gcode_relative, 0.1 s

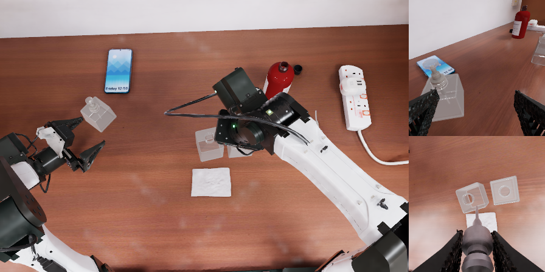R 314 -36 196, 31 20 -93, -14 -96 -25, 28. L 373 316 94, 67 -72 -19, -74 -67 -8, 84. Camera 12 24 899, 39 0 -92, -3 -100 -1

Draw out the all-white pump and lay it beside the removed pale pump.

T1 G91 G1 X0.5 Y-9.6 Z-0.7 A-0.3 B-2.0 C0.3 S23.6
T2 G91 G1 X5.4 Y9.3 Z-3.4 A0.1 B-0.4 C1.7 S88.0
